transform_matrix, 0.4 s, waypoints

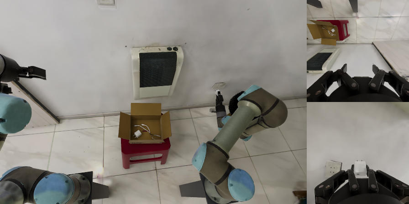R 712 -621 529, 98 -1 21, -20 20 96, 42. L 370 456 1121, 47 3 -88, -8 100 -1, 88. Camera -22 49 1617, 50 -8 -86, -3 -100 8
right matrix: 0.056 -0.200 0.978 0.712 0.979 0.202 -0.015 -0.621 -0.195 0.959 0.207 0.529; gripper: 0.042
left matrix: -0.879 -0.080 0.471 0.370 -0.076 0.997 0.029 0.456 -0.471 -0.010 -0.882 1.121; gripper: 0.088

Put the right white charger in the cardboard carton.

right matrix: -0.303 -0.340 0.890 0.658 0.817 0.389 0.426 -0.527 -0.492 0.856 0.159 0.597; gripper: 0.002
